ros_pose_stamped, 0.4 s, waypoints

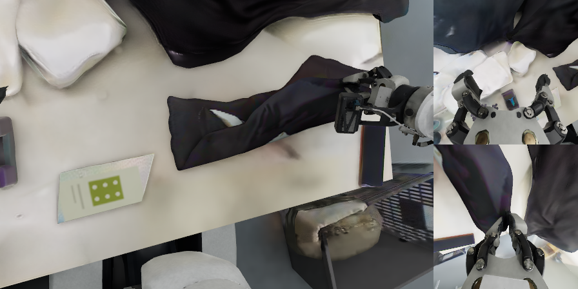R 396 -310 145, 34 17 -92, 91 18 37, 12. L 358 343 270, 79 -23 -57, -27 -96 0, 120. Camera 306 189 705, -6 -35 -93, 2 -94 35
right_pose: {position: {x: 0.3955, y: -0.3098, z: 0.1452}, orientation: {x: 0.617, y: 0.763, z: 0.177, w: 0.082}}
right_gripper: {position: 0.0118}
left_pose: {position: {x: 0.3581, y: 0.3433, z: 0.2697}, orientation: {x: 0.877, y: -0.122, z: 0.461, w: 0.065}}
left_gripper: {position: 0.1202}

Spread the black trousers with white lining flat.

right_pose: {position: {x: 0.3396, y: -0.3147, z: 0.1688}, orientation: {x: 0.602, y: 0.748, z: 0.246, w: 0.129}}
right_gripper: {position: 0.0000}
